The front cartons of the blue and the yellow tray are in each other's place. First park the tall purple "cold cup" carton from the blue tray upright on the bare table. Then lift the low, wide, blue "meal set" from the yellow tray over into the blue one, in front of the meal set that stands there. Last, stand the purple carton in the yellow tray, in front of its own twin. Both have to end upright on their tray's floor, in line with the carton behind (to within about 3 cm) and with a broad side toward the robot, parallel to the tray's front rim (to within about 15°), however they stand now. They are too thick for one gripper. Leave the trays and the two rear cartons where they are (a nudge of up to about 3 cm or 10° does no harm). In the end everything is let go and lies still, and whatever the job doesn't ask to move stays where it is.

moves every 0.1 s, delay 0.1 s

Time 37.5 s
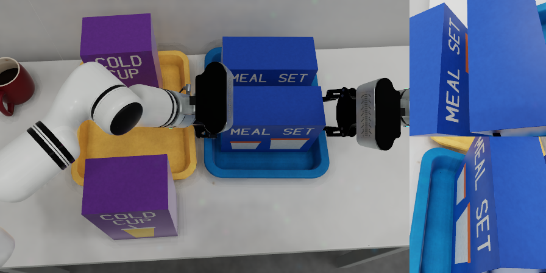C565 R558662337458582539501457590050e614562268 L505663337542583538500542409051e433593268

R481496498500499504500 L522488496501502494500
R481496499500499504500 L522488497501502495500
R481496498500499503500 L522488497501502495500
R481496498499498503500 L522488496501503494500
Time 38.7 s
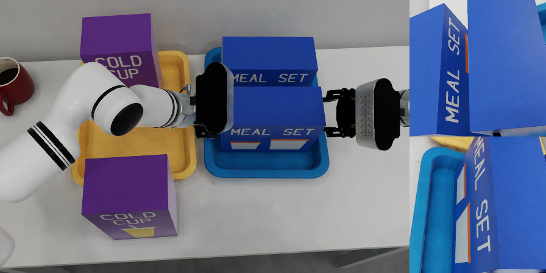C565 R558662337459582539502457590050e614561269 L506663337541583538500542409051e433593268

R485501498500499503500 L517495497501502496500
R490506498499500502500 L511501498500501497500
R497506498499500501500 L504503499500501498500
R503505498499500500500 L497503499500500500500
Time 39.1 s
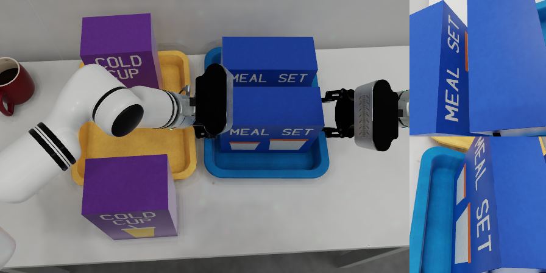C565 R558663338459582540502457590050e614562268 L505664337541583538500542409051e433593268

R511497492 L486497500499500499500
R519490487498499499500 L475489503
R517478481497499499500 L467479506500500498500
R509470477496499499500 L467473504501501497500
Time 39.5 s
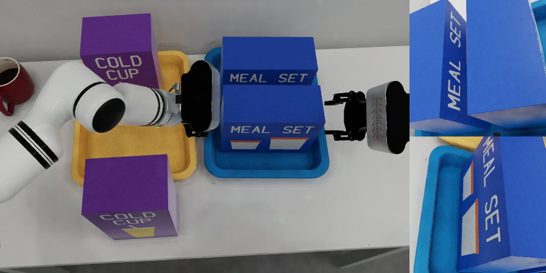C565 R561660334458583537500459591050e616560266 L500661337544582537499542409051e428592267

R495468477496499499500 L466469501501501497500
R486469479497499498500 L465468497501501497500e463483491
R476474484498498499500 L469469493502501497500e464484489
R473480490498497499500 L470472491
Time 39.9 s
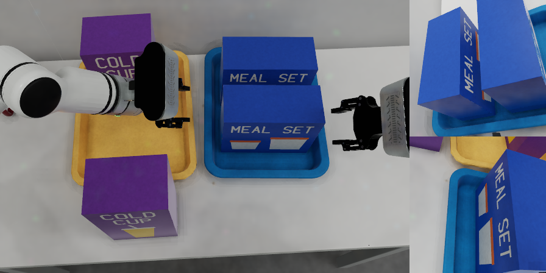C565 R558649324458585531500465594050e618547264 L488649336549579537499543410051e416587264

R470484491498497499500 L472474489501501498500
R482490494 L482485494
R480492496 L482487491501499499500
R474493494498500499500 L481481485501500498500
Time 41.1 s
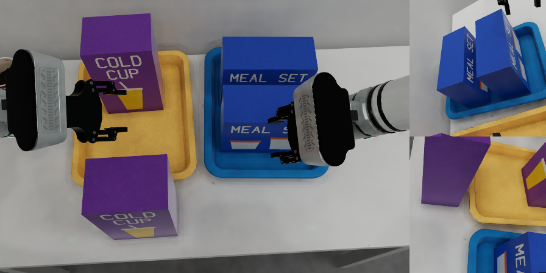C565 R528638313459588524496472596050e602534277 L466627320556572541501549413051e393577241

R464491487499497500500 L472490475502499497500
R477495491500497499500 L482495483
R478495490 L482500482501500498500
R474493485499499499500 L478499478502501497500
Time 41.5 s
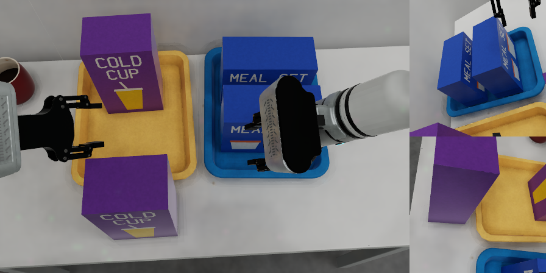C565 R518636309460589523496474596050e595533281 L458623312558569543502552415051e389576228

R466489482499497500500 L472502472501499497500e496497456
R479494489 L482502481
R482495489 L484506483500499498500
R482495488 L485506483502500497500
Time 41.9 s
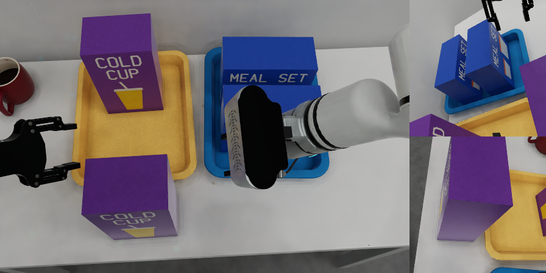C565 R508632304460589521495475597050e588532284 L450624304561566545503555416051e389576216

R478493486 L483508482500499497500
R484495488 L487506486
R489497492 L492504491500499498500
R491498494 L494504492
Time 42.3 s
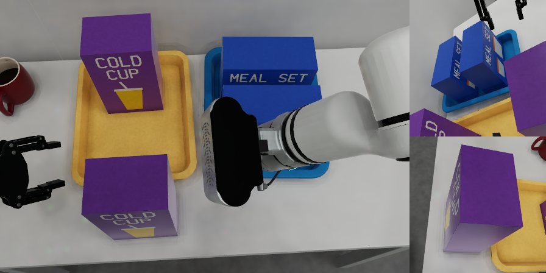C565 R502630299460589521494475597050e582531286 L445626298562563546504556417051e391578208

R492498495 L494504493
R492498495 L494504493501500499500
R493499495 L496503494
R494499496 L496503495
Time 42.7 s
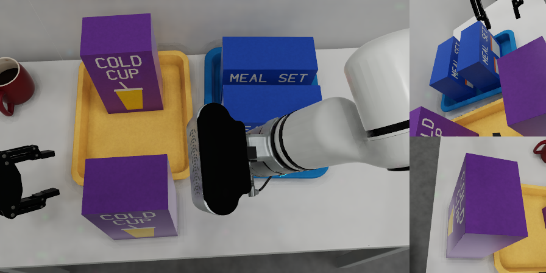C565 R499629297460589521494475597050e579530287 L443628295563562546504557418051e392579204

R494499496 L496502496
R494499496 L496502495
R494499496 L497502495500500499500
R497499497 L498501497
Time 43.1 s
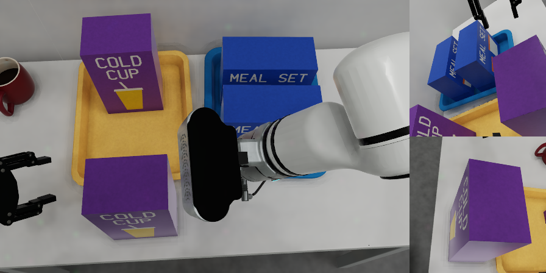C565 R497629295460589521494475597050e577530287 L442629293563562546505557418051e393579202

hold
hold
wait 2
R499506501 L500506500
R497512501501500501500 L504512500
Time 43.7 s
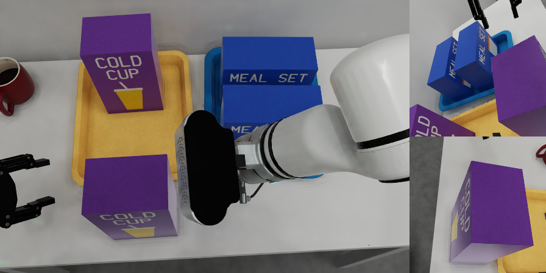C565 R496629295460589521494474596050e576531288 L441629292564561547505557418051e394580202

R496522500 L508521500
R494528498 L509526501
R491531498499500501500 L510529501
R490531498 L513528502501500499500
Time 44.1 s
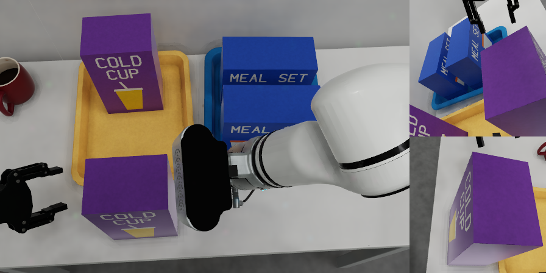C565 R494637296459588522495473596050e574538290 L444638292564562546505557418051e396584202

R489526498499499501500 L516522502
R487521497 L517517502
R485512497500499502500 L518509502
R485506496 L519503501
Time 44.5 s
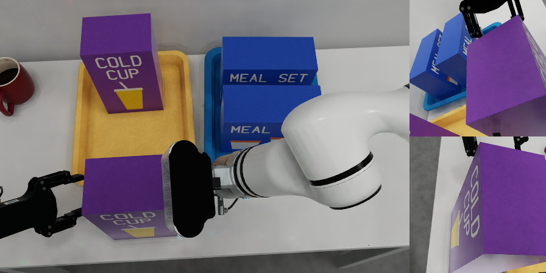C565 R489646296457588522494473596050e570547292 L449647293564561547505557418051e400590202

R485500497500499503500 L518497500501501498500
R483495496499498504500 L520494497501502496500
R479492494499498505500 L522492495500503495500
R477490493499497506500 L523491494500504494500
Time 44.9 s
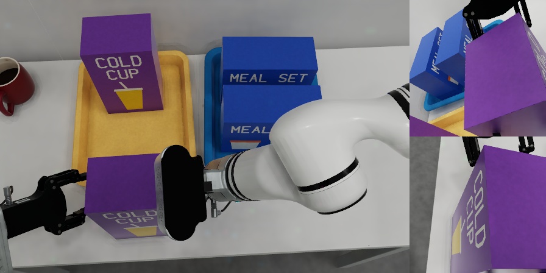C565 R488647296458588522495473596050e568549293 L451648294562561548506558419051e401591202

R478486493500496507500 L521487494499504494500
R479482493500497507500 L519484493499504494500
R480473493500497507500 L517475493499504494500
R482467495500497506500 L517467494500504494500
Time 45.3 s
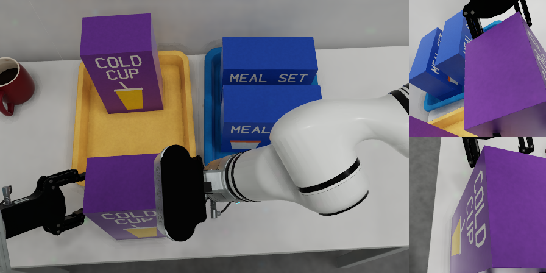C565 R488646295457588522495473596050e568548292 L451646293563562548506558418051e401590202

R483462496500497506500 L517463494500503495500
R483460496500497505500 L516461494500503495500
R483464496500497505500 L514465494500503496500
R482468496500497506500 L513471495500503496500
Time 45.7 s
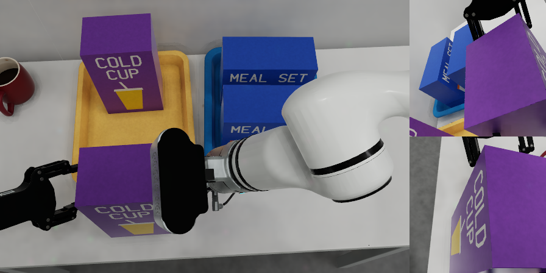C565 R488635295457588522495474596050e570539291 L451636293564561548506558418051e398586201

R483479496500497506500 L514481495500503496500
R483486496500498505500 L514488495500503496500
R484490496500498505500 L515491495500503496500
R484490497500497505500 L515491495500503496500
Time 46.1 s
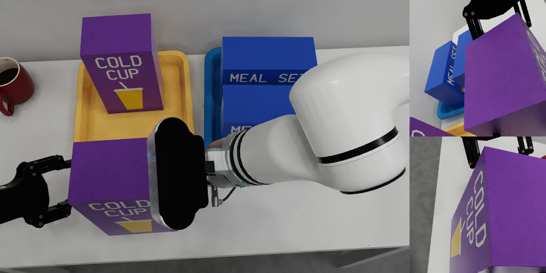C565 R487631295456587522495474596050e571535290 L451632293564561548506558418051e396584201

R484490497500497505500 L515491495500503496500
R484490496500498505500 L515491495500503496500
R484491496500498505500 L514492495500503496500
R484491497500497505500 L514492495500503496500
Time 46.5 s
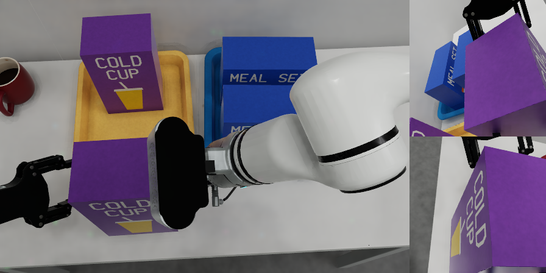C565 R488631295456587521495474596050e571535290 L451632293564561548506558419051e396584201

R484490497501497505500 L514491495500503496500
R483490496500498505500 L514492495499502496500
R484491496500497505500 L514492495499502496500
R484491497500497505500 L515492495500503496500
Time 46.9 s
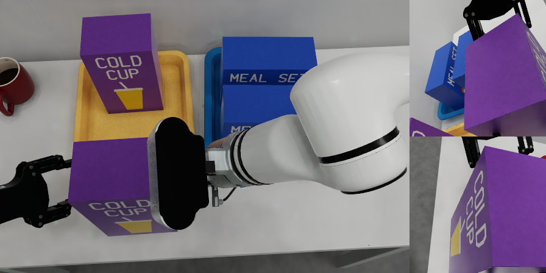C565 R488631295456587522495474596050e571535290 L451631293564560547506558418051e396583201

R484491496500498505500 L514492496500503496500
R484491496500498505500 L514492496500503496500
R484491496500497505500 L514493496500503496500
R484491497500497505500 L514492495500502496500
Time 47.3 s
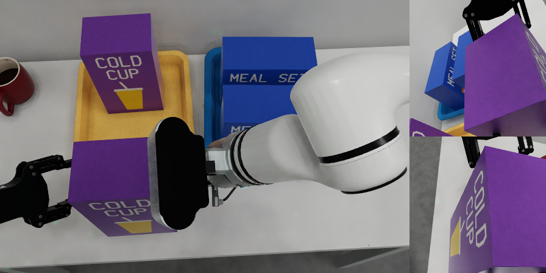C565 R487631295456587522495474596050e571535290 L451631293564560547506558419051e396583202

R484491496500498505500 L514493495500502496500
R484491496500498505500 L514493495500502496500
R484491496500497505500 L515492496500503496500
R484491497500497505500 L515492496499503496500
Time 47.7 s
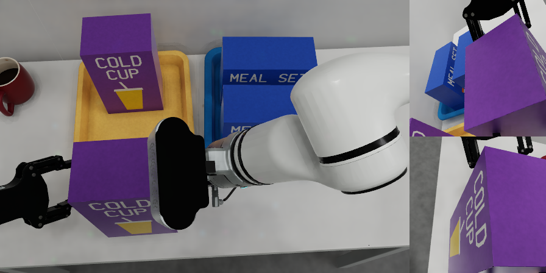C565 R487631295456587522495474596050e571535290 L451631293564560548506558419051e396583201

R484491497500498505500 L515492496499503496500
R484491496500498505500 L514493496500503496500
R483491496500498505500 L514493495500502496500
R484491496500497505500 L514493495499502496500
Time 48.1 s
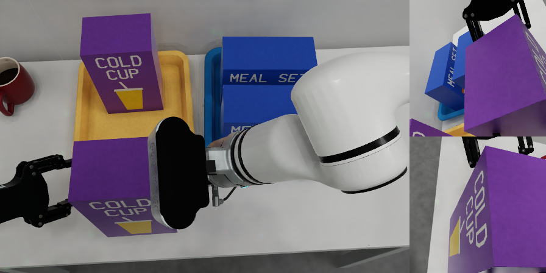C565 R487631295456587522495474596050e571535290 L451631293564560547506558419051e396583202

R484491496500497505500 L515492495499502496500
R484491496500498505500 L515492496500503496500
R484491496500498505500 L515492496500503496500
R484491497500497505500 L515492496500503496500
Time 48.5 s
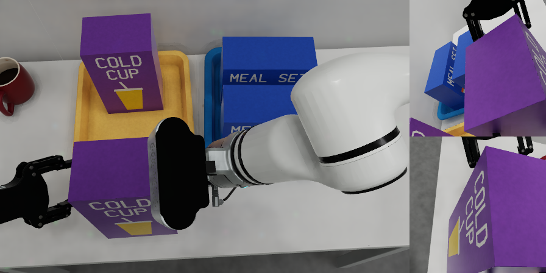C565 R487631295456587522495474596050e571535290 L451631293564561547506558418051e396583201

R484491497500497505500 L515492495500503496500
R484491496500498505500 L514492495500503496500
R484490496500498505500 L514492495500502496500
R484490496500497505500 L514492495499502496500
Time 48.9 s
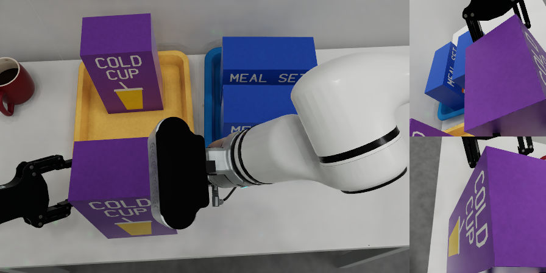C565 R487631295456587522495474596050e571535290 L451631293564561547506558419051e396583202

R484491497500497505500 L515492496499502496500
R484491497500498505500 L514492496500503496500
R484491496500498505500 L514492496501503496500
R484491496500498505500 L515492496500503496500
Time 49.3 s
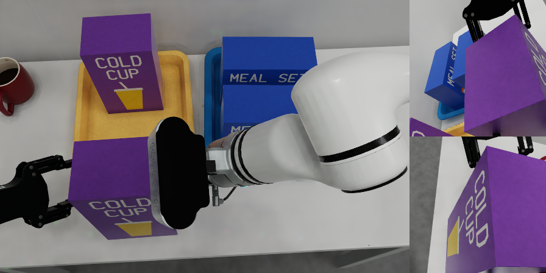C565 R487631295456587522495474596050e571535290 L451631293564561547506558419051e396583202

R481490508500497505500 L513492507499503496500
R479490520500497505500 L510492519499503496500
R477489528500498506500 L508492529501503497500
R477490530500499506500 L509493531500503497500
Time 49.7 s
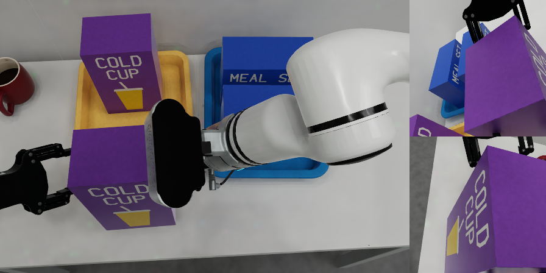C565 R486630302456587522494473596050e571536290 L450631299564560547506557418051e394584208

R477491527500499505500 L510493528500503497500
R476491527499499505500 L510493527500503497500
R475491529499499506500 L509493529500503497500
R476490528499499506500 L511492529501503497500
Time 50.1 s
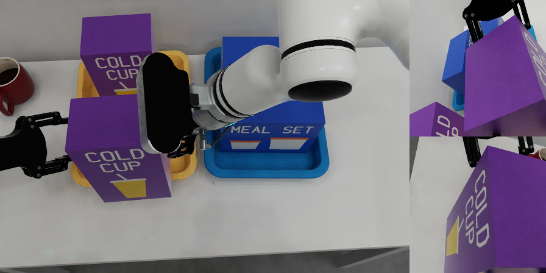C565 R483630315456587522493473596050e569538291 L447631313564560548507557418051e393585221

R477492528499500506500 L512492529500504497500
R476492529499500506500 L512493530500504497500
R478492519499500505500 L514492520500504496500
R479496516499500505500 L515495518500504496500
